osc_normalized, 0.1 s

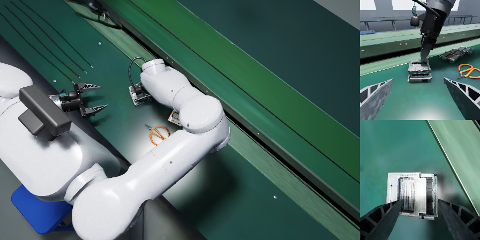R 338 117 68, -3 35 -94, 90 -41 -18, 52. L 185 203 115, 85 -40 -34, -42 -91 0, 82. Camera 129 -281 1017, 21 20 -96, 68 -73 0

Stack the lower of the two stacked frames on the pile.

[0.050, -0.133, 0.018, -0.005, -0.008, 0.102, -0.26, 0.000, 0.000, 0.000, 0.000, 0.000, 0.000, -1.00]
